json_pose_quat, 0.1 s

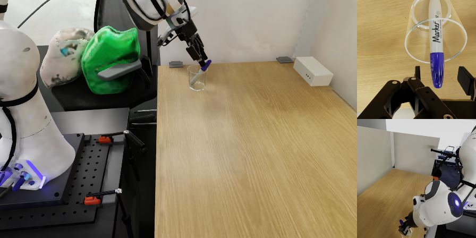R 502 388 120, 50 -16 -85, 30 95 0, 56. Camera 336 -451 523, 6 77 -64, 100 -8 -2
{"arm": {"position": [0.502, 0.388, 0.120], "rotation": [0.272, 0.147, 0.950, -0.043], "gripper": 0.056}}

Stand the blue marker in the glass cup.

{"arm": {"position": [0.499, 0.386, 0.122], "rotation": [0.270, 0.146, 0.951, -0.043]}}
